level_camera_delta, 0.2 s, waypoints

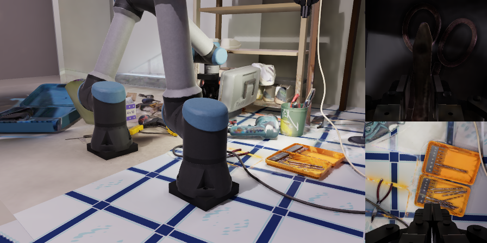R 397 -82 1066, 2 100 5, 86 1 -51, 1. L 145 323 1559, 0 100 1, -90 0 43, 19. Camera 414, 0 26 97, 100 0 0

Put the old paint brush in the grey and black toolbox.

R500500500500500500499 L487543491499516500481
